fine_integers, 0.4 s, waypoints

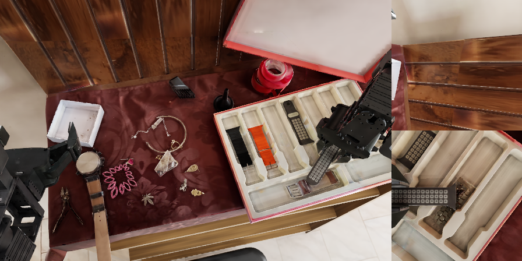R 345 -280 33, 2 -3 -100, -75 -66 0, 23. L 464 229 123, 95 -13 -27, -14 -99 0, 107. Camera 162 23 627, 42 -9 -90, -20 -98 0
34521,-27963,3263,28459,-12831,509,2341,46448,22918,12271,24297,-1721,18486,10740

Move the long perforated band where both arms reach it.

34445,-27196,5125,28762,-12183,580,636,45204,21025,11812,25048,-4977,18201,9548
